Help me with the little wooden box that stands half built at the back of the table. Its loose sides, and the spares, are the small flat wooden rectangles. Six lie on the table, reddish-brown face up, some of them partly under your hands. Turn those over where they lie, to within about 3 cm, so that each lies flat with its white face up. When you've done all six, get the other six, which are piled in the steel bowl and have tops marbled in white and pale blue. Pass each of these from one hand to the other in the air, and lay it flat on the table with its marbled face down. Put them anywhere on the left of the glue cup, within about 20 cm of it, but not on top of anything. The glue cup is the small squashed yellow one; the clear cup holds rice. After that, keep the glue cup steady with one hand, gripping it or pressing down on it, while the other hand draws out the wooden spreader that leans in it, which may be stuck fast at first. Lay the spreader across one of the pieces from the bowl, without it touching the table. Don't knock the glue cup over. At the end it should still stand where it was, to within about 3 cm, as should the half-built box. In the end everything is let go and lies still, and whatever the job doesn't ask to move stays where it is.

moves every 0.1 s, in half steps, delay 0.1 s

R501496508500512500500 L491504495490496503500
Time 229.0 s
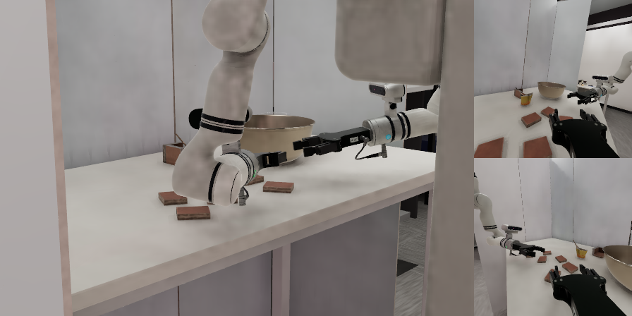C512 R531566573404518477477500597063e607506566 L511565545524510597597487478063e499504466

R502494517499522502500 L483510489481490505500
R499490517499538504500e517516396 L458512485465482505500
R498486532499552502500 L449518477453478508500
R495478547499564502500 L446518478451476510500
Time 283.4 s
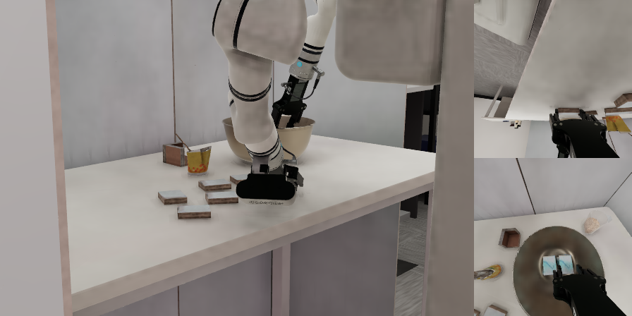C512 R524566632473591531576500565046e594466606 L521581559519556581402502522061e505504447

L488458503517514527500
L478442505532522546500
L472434506544522561500
L473428509552522572500
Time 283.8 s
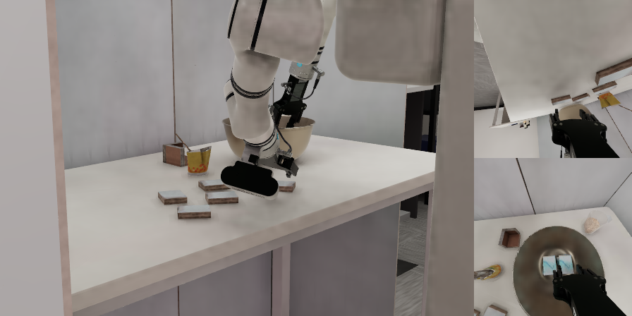C512 R524566632473591531576500565046e594466606 L517572560517546587410471533061e511505445

L470428509553516575500
L467424509553512578500
L468428511547506573500e517506527
L473432512542502569500e494506523
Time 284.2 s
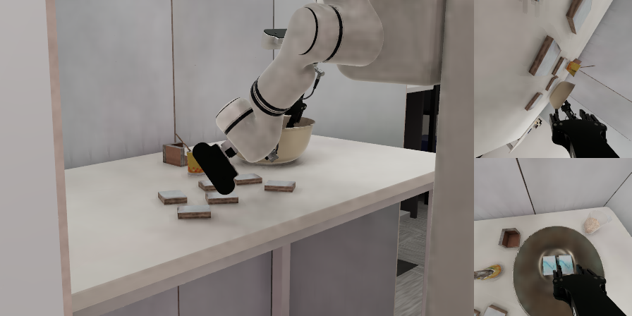C512 R524566632473591531576500565046e594466606 L510556562509516598456412518061e527507449

L474440510537498563500
L477446510532494556500
L484456508525494546500
L487464507523494536500
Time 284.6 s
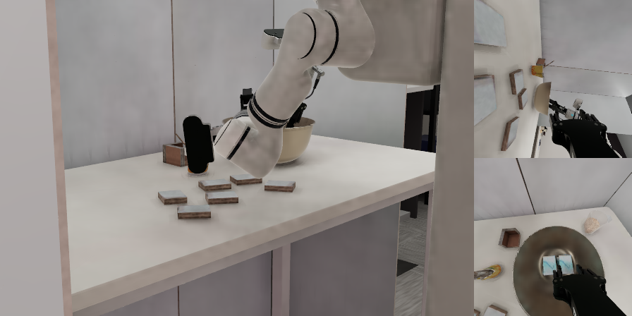C512 R524566632473591531576500565046e594466606 L506546563504498600494400498061e526508453

L491476505514494521500
L496484505507498511500
L499494502503498505500
hold
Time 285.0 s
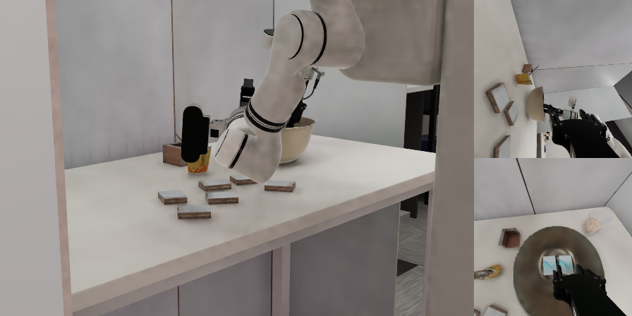C512 R524566632473591531576500565046e594466606 L504542564502490599510401490061e523509456

hold
hold
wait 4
R496504505
R491508508
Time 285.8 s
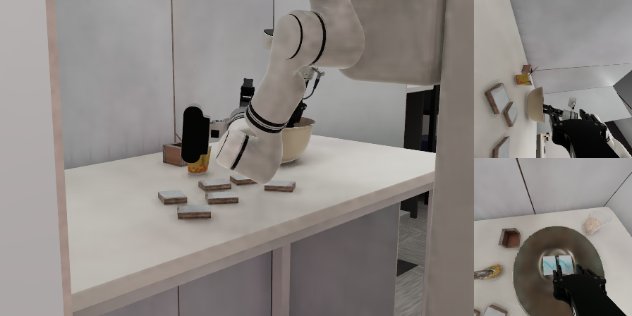C512 R524567632473591531576500565046e593466606 L504542564502489599510401489061e523509456

R487514510
R484518510497498500500
R488520506
R492520501
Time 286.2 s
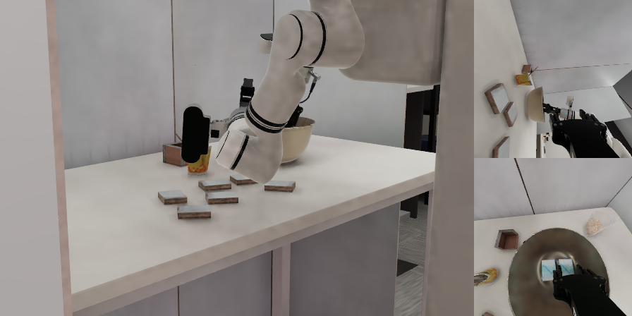C512 R522569635473591531576500565046e591468605 L504542564502489599510401489061e523509456

R494516498
R497510498500498500500
R500504497
hold
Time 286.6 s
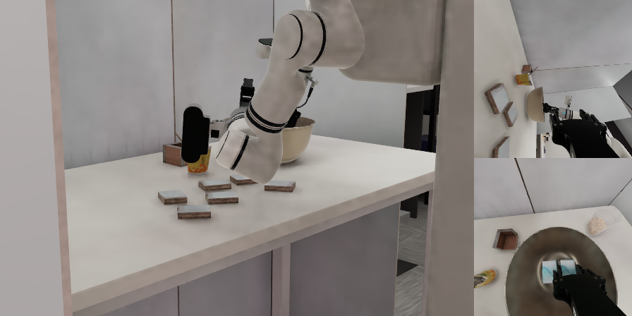C512 R521572635473591530576501565046e590470604 L504542564502489599510401489061e523509456

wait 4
R502502501
R502504501
R503504502
R502508501
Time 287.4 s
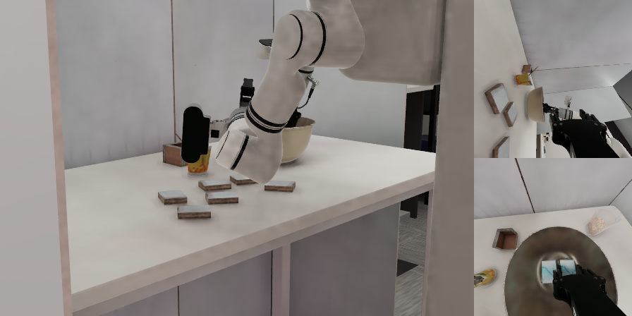C512 R522572635473591530575501566046e590470604 L504542564502489599510401489061e523509456

R500512500
R500512497
R500512497
R501510498
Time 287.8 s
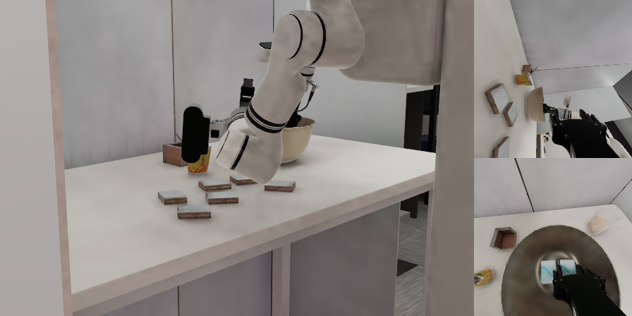C512 R522574635473591530575501566046e589471604 L504542564502489599510401489061e523509456

R501508498
R498504499501500498494
R498504499501500498494
R497502498500500500488
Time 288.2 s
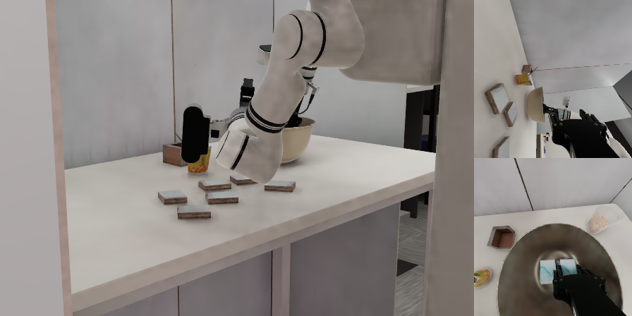C512 R522576635474591531576500566043e589472603 L504542564502489599510401489061e523509456

R498500499500500500488
R498486499499500502488
R498474499498502503494
R494440482477520520494
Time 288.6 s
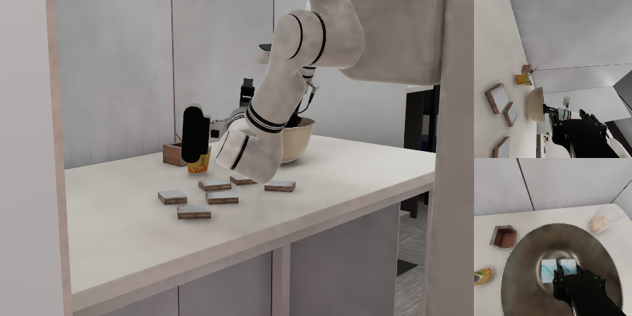C512 R522574635473591530575501566040e591471604 L504542564502489599510401489061e523509456

R490412464455536533494
R488406444439548538504
R487416420427552537500
R482434401421548532500e564524490
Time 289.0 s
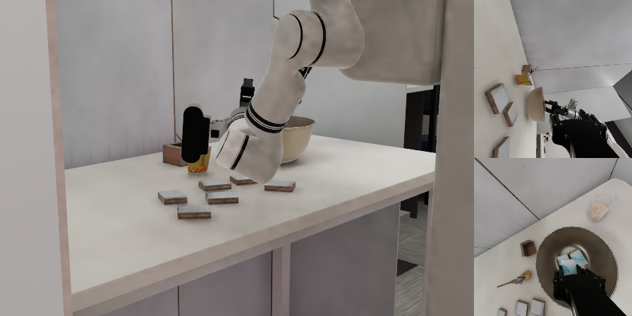C512 R518557623456589506585539536040e602466607 L504542564502489599510401489061e523509456

R480446394419546525500e552544480
R480460384415540517500
R477464384416534512500
R472468394419530505500
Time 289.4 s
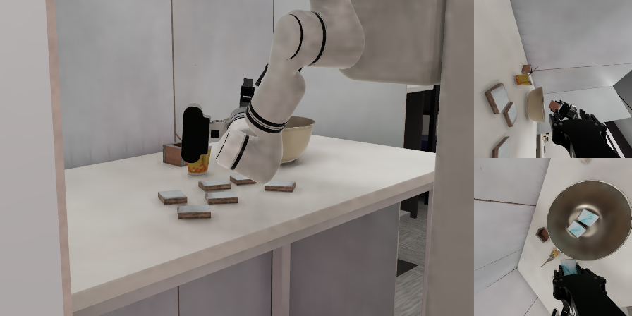C512 R513546602438574474579558478040e612472604 L504542564502489599510401489061e523509456

R473472396423524500500
R474478408432518499500
R478486416437514499500e479554465
R480494433448510497500e475548467
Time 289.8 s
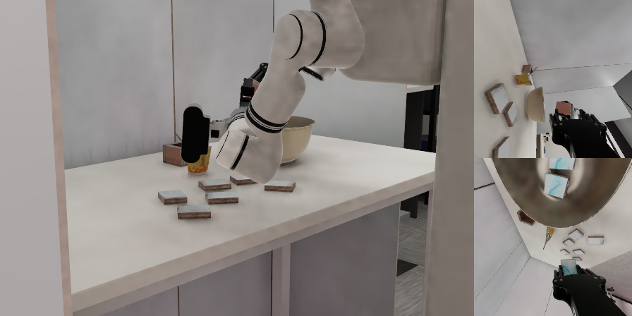C512 R508541583432554451572535440040e609481600 L504542564502489599510401489061e523509456

R485502439457506496500
R489504463474504497500
R492504481486502499500
R497500495493502499500
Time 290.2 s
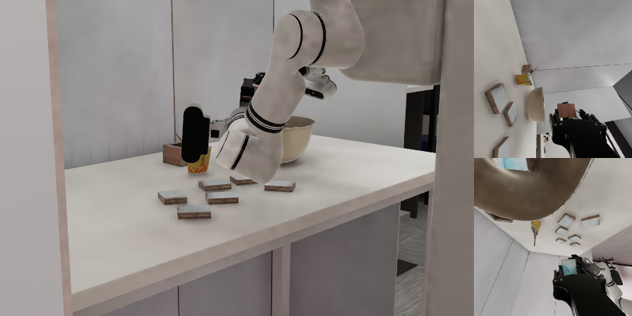C512 R506542573431542442569517430040e605488595 L504542564502489599510401489061e523509456

R497496498
R497496500
R496498502
R497498500
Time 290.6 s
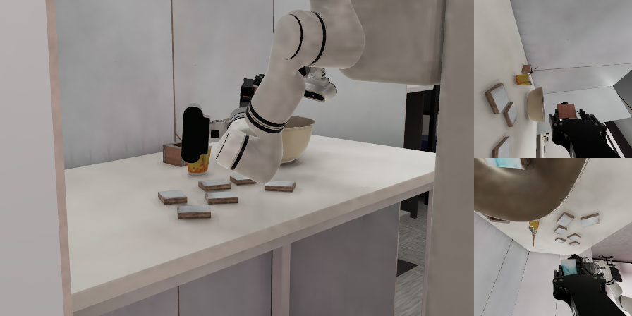C512 R506542573431541441569515429040e604488594 L504542564502489599510401489061e523509456

hold
hold
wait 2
L499500507
L500498516
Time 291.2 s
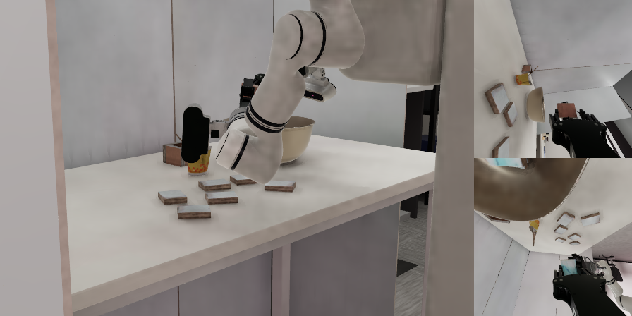C512 R506542572430541441569515429040e604488594 L504542564502489599510401489061e523509456

L503498525501502498500
L501496531
L501496531
L502496527
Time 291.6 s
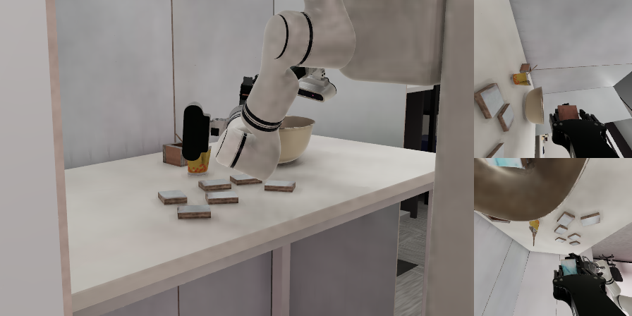C512 R506542572430541441569515429040e604488594 L504541569502489599509401488061e520509459

L502498517
L501500508
L502500504500500500494
L500500503500500500494
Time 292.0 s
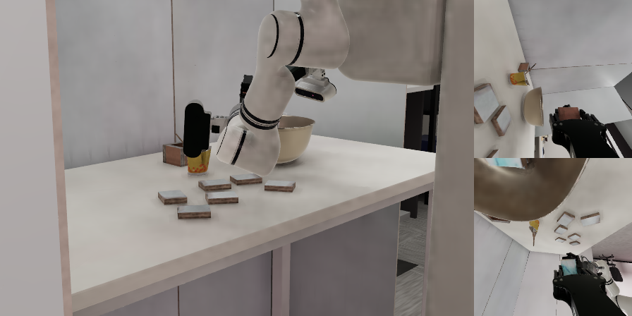C512 R506542572430541441569515429040e604488594 L504541572502489599509401488060e518509461

L500500500500500500488
L500500500500500500488e489498494
R502500501500498500517 L500500500500500500488e487498494
R502500501500498500517 L500500500498500499494
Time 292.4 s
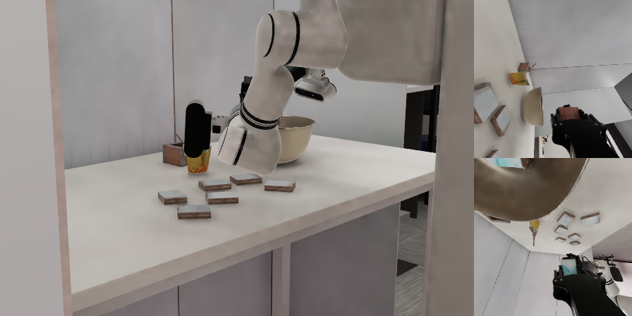C512 R506542573431541441569515429044e605488594 L505541572502488599508401488056e517509460

R506500512506500502512 L485506496496498505494
R512500520510498503500 L470510489493496509494
R519512556542492505495 L428524491477490533504
R519518582572486506495 L398536493463488550500
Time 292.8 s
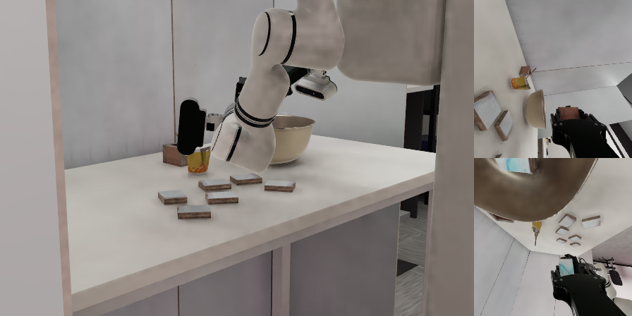C512 R507542576431544443570523432056e606487596 L500542572501493600516402493056e515508457

R519524602590478505500 L381548492454488558500e432476451
R521528609598470502500 L383550493451492561500e420472469
R518528609599464495500 L390550497451500555500
R516530608597458490500e486460524 L396552499451504555500
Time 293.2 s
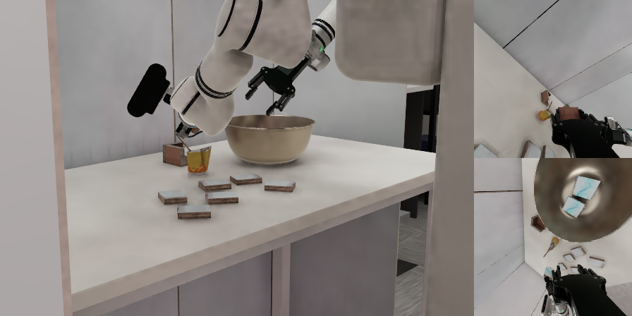C512 R510547594437571469578557473052e610478602 L474552571489524597554420526056e503504450

R512534607593452482500e462470518 L402554501450510553500
R514542598588450473500 L409556499450512550500
R508550586583446466500 L414556498451514545500
R506558579581444460500 L423558497453516539500
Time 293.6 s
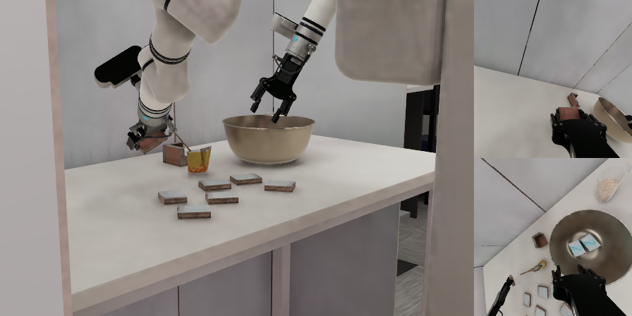C512 R514558617458590509583534545052e601471605 L451564570479553582582463544056e482492459

R500552548559456465500 L436556497458516533500
R494540523540468473500 L445554495462516528500
R498522512520484485500 L465550495470514522500
R498506503505494497500 L480544497476510517500
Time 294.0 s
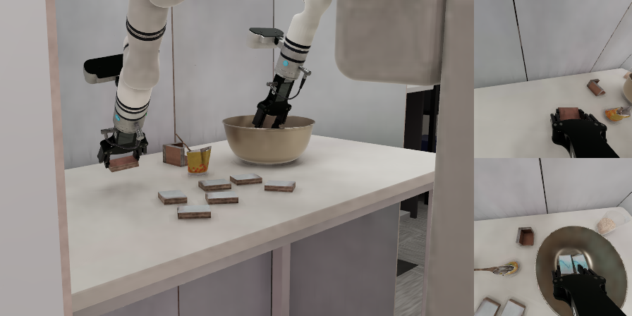C512 R515566623471591528573502569052e589471603 L440573570475567570590491541056e473483474

R501500508 L498540496485506509500
R504500508 L501532496492504504500
R504500508 L502526491
R504500508 L502522491
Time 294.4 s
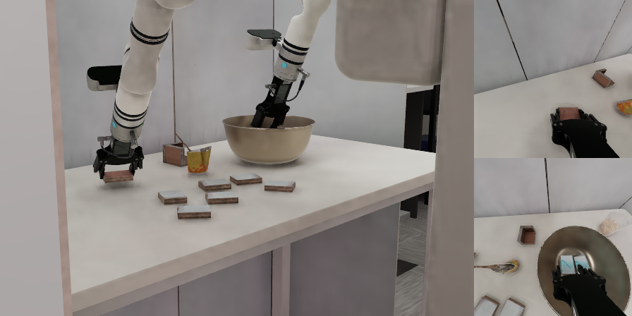C512 R514567623471591528571501570052e588472603 L439580571474571566593499538056e476483482

R503498505 L497514490
L500510490
L496506492
L496506492
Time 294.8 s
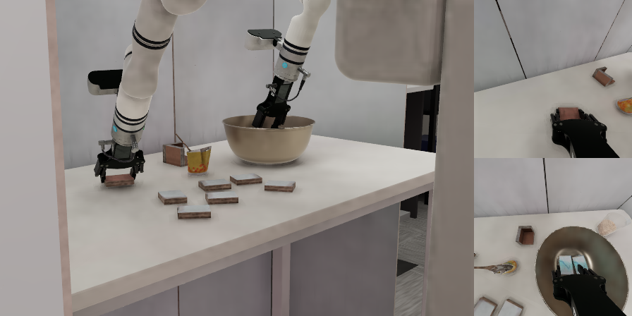C512 R514567624471591529572501570052e588472603 L439581571474571565593499538056e478485483

L497504490
L499504492
L495502493
L494500495
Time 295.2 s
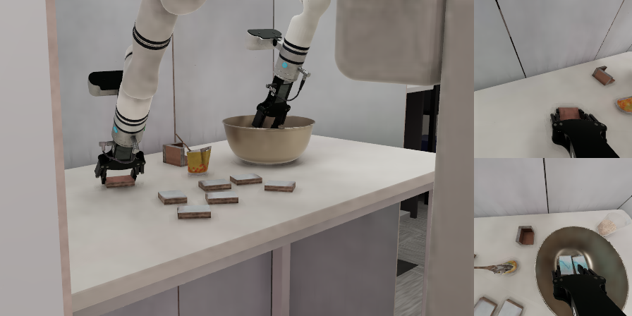C512 R514567624471591529572501570052e588472603 L439582570474572565593499538056e478485482

L497500498
hold
hold
hold
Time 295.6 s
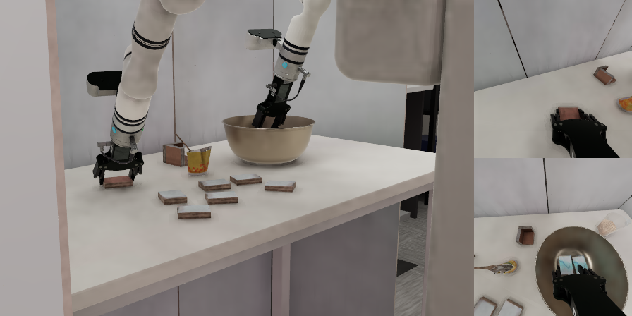C512 R514566624471591529572500570052e588472603 L439582570474572565593500538056e477485482

R495506506 L502500501500500500514
R490510510 L502500501500500500506
R487520510 L500500500500500500505
R485528509
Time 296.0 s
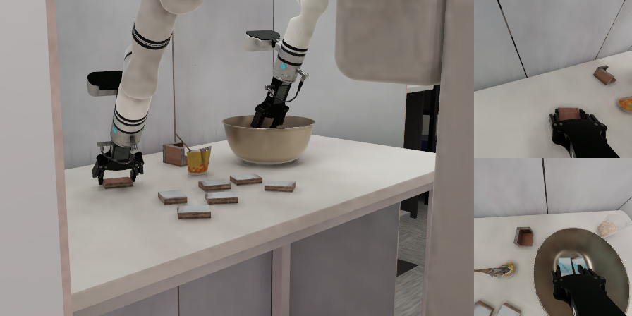C512 R513568626471591530572500570052e586472602 L439582570474572565593500538061e477484482

R490528503 L503490500
R494524495 L504478498501498498500
R497522495 L521462496515492491500
R500520497 L541454494527488483500
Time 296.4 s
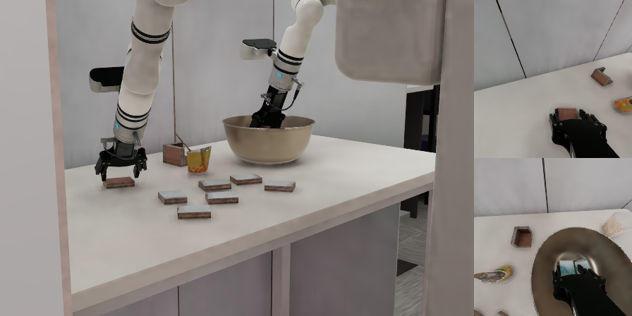C512 R512573627471591529572500570052e584475600 L441579570475570566592497539061e476483479

R501516496 L561460485535484472500
R502512497 L566460481540480466500
R501508498498500499494 L577466480541482461500
R503506500498500499494 L582464486540486460500
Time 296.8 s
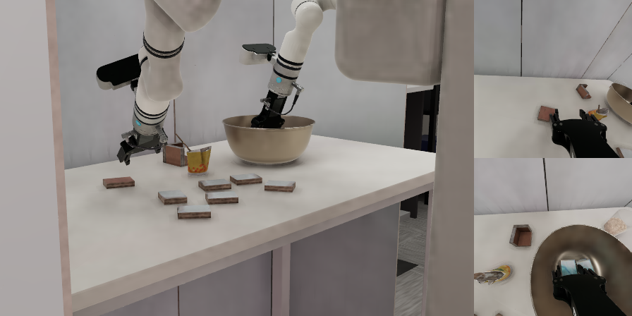C512 R512575627471591529571500570051e583476599 L454568569480555581584468543061e482492460

R500502497500500500488 L581464488538488459500
R498502496500500500488 L580462490538490459500
R500492497499502502488 L578462488537492460500
R500480497496502502488 L576460491535496459500
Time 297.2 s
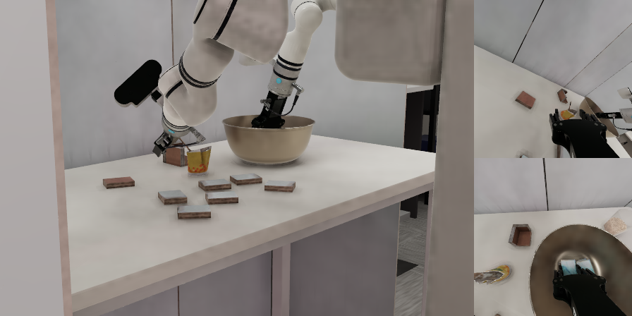C512 R512575627471591529571500570041e584476599 L470560567487536592567435535061e500503449

R500446490478518515494 L573464492532498459500
R498418483459534529494 L569464491531500461500
R502410468441548535494 L565466493530502462500
R505414445427556537504e594506511 L559466493526502464500
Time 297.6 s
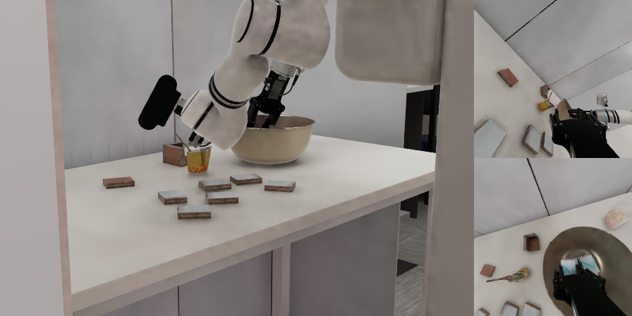C512 R509562622461591514580526554040e592472603 L486552566494516599545412517061e511506448

R501432422419554530500e576526494 L556468494523504467500
R504454408416548522500 L553472494522506469500
R497464398414542515500 L545476495520506472500
R494470398413540510500 L542476498516506477500
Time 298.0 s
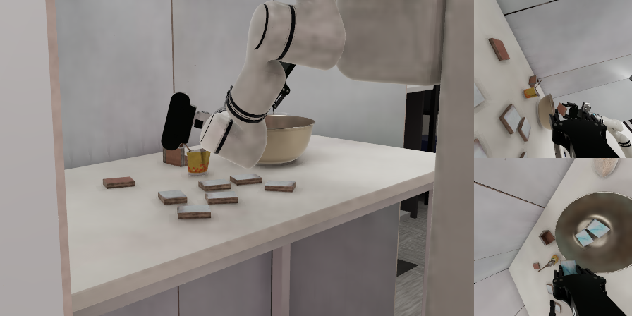C512 R508547603440576477580560489040e606477602 L498545564499498600522402498061e515507450

R493478400418534504500 L536480500514506483500
R491482406422526499500 L527486498512504484500e493502512
R490486416430520498500 L518490499507502488500e488500506
R491488421437516496500e482544465 L510492500504502495500
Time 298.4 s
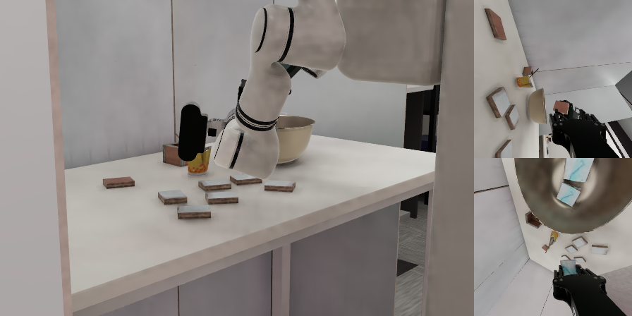C512 R507543586433559455573543447040e608484598 L503542564502490600511401490061e516508453

R493492435448512494500e479536468
R494496444455506495500
R495496468471504498500
R495496481486502499500
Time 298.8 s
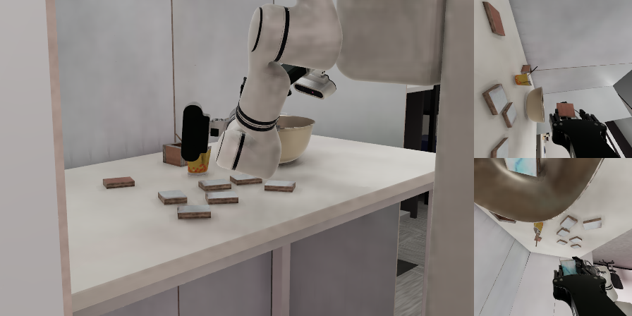C512 R506542574431543442570519431040e604490592 L504541564502489599510401489061e515508453

R496496492493502499500
hold
hold
hold
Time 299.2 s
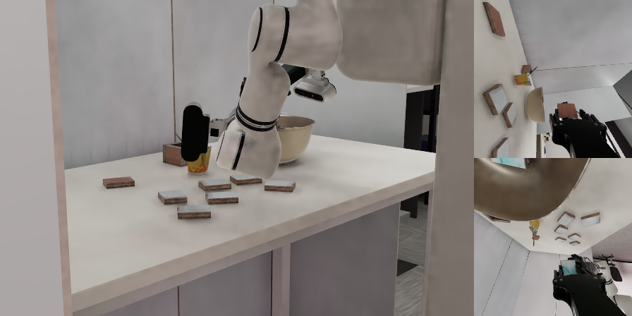C512 R506542573430541441569516429040e603491592 L504542564502489599510401489061e515508453

L502500507
L502498514
L503494525
L502492532502500497500
L503492531
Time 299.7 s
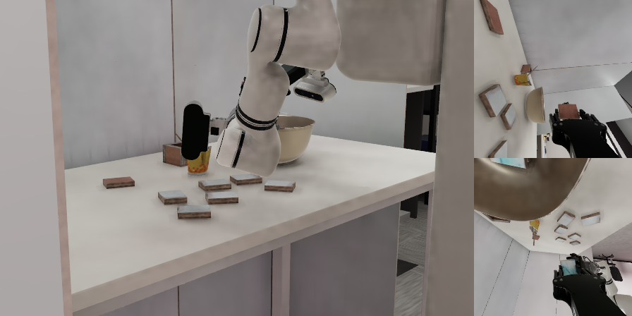C512 R505542573430540441569515429040e603491592 L504541567502490599510401489061e515508455

L503494528
L502496520e485498509
L501498511e483498502
L500502503498500499494
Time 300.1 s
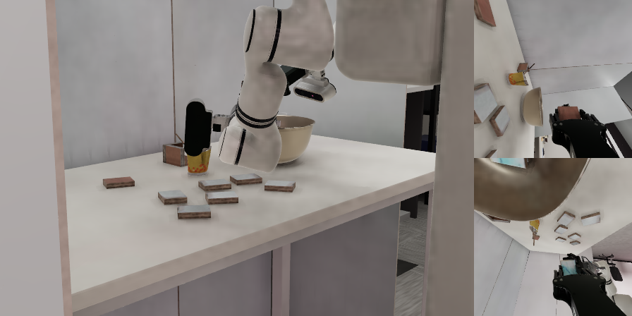C512 R505542573430540441569515429040e603491592 L505540572502488599509401488061e513508458

L499502502497500500494
L500500500500500500488
L501502498500500500488
R502500501501500498517 L500502500500500500488
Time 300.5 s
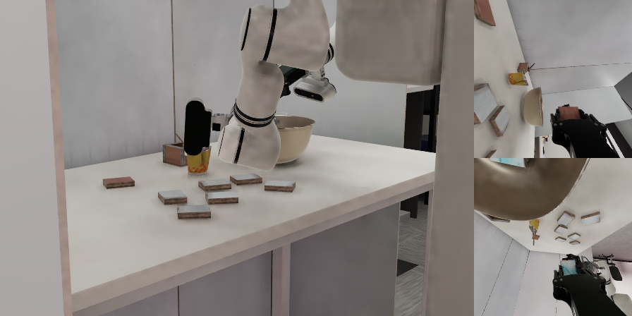C512 R505542572430540441569515429040e603491592 L505540572502489599509401488056e512508458

R500500503503500500517 L500502500500500500494
R509504515509498502512 L488500493496498505494
R517506524512496502500 L476498486493498509494
R526516564546490506491 L432518474478492531504e462480439
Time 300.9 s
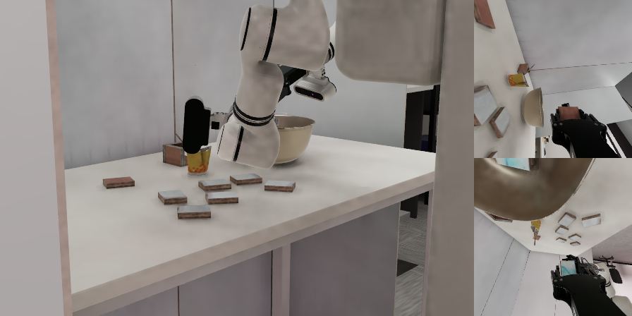C512 R506542574430542442569518430056e604490592 L503540572502490600511401490056e511507456

R528522599580482512494 L396530471463486550500
R532530623597472510493 L377540478454488558500
R534538627603464505500 L375546490451492561500
R530538626602456500500e507470521 L379548504451498561500
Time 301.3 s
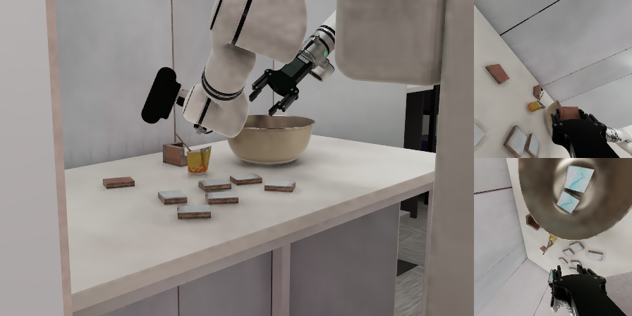C512 R513549597436568465577558473047e609484598 L479548568491521597550416522056e500501446

R528538622600452493500e498478516 L388548513451504558500
R525544617595446484500 L399552521452508554500
R524550614593442477500 L408556529452512551500
R518558606585440470500 L429562535454514545500
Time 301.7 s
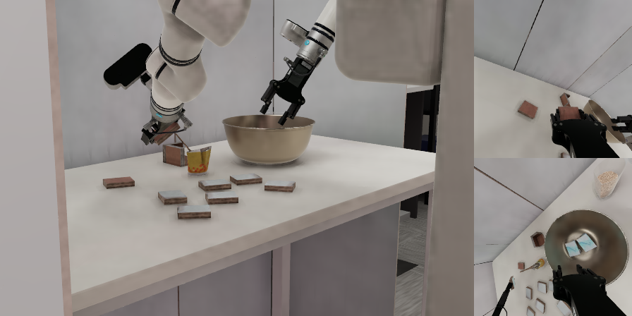C512 R519558619450586495580548537047e608479601 L460559570483546587575448542056e486495453

R515570591578440463500 L444560542459516542500
R502560552552458473500 L475558547464516533500
R491548518530472485500 L497554549468516528500
R493532505513486493500 L514540544474516520500
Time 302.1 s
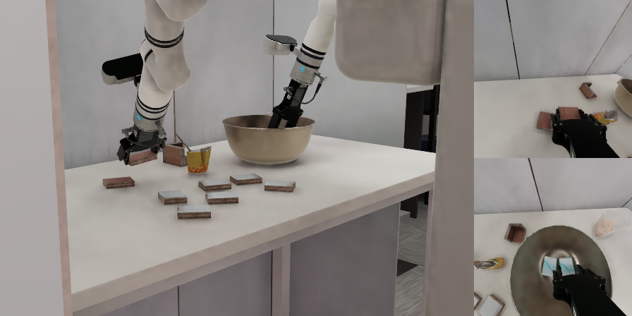C512 R523571634467592523564504576047e599479601 L450573576476565572589485544056e477486474

R494518495 L517530537479512517500e518470593
R492506497e496512492 L513522523488506511500
R495502496e498510493 L510518516495506506500
L503518505
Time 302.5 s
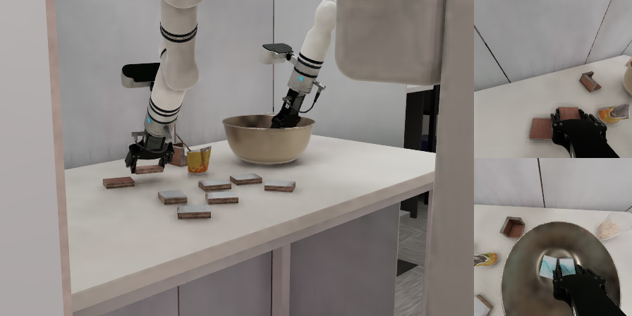C512 R522575635468591525561500579047e597481599 L452580582473571565592499539056e480483490

L503514505
L505508504
L504502501
hold
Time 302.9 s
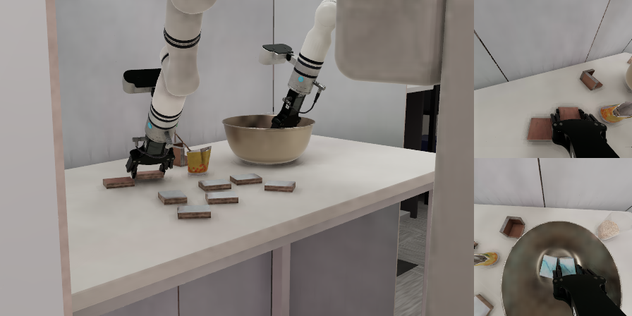C512 R522575634468591525561500579047e597482599 L453582583474572565592499538056e483485492

hold
hold
hold
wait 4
R500502500 L500500500500500500514
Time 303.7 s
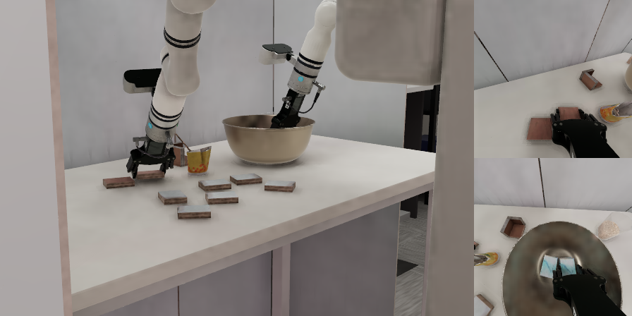C512 R522575634468591525561500579047e597482599 L453582583474571565592499538056e482484492

R500504500 L501500498500500500507
R502508501 L501500498500500500505
R502510501
R503512500 L500490500
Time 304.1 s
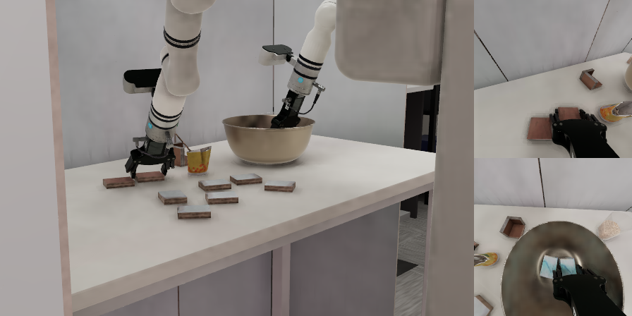C512 R522576634468591525561500579047e596482599 L453582582474572565592499538061e482484491

R501512498 L498480499
R501510498 L491466480513494490500
R501508498 L486456460528486481500
R500506500500500500494 L496454441535480472500
